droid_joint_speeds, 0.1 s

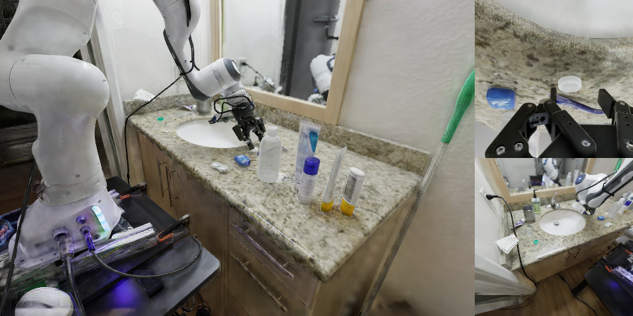R joints 24 29 -21 -117 -38 131 127, 566 -87 20, -5 -62 -79, 100 -8 0, 60. Camera -94 -581 380, 66 60 -45, 68 -73 2

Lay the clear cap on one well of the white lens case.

[-0.48, -0.16, 0.25, -0.14, 0.65, 0.37, -0.78, 0.32]
